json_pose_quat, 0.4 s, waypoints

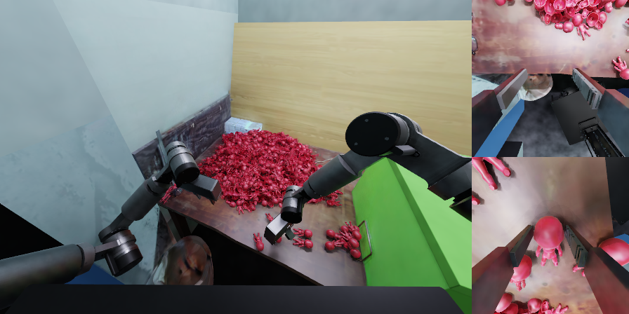R 459 -178 18, 1 1 -100, -65 76 0, 39. L 537 121 180, 23 -10 -97, -39 -92 0, 57. Base. Camera 141 0 720, 78 0 -63, 1 -100 0
{"right": {"position": [0.459, -0.178, 0.018], "rotation": [0.005, -0.345, 0.939, 0.001], "gripper": 0.039}, "left": {"position": [0.537, 0.121, 0.180], "rotation": [0.025, 0.972, -0.197, 0.126], "gripper": 0.057}, "base": [0.000, 0.000, 0.000]}

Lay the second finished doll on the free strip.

{"right": {"rotation": [0.005, -0.344, 0.939, 0.001], "gripper": 0.000}, "left": {"position": [0.537, 0.120, 0.180]}}
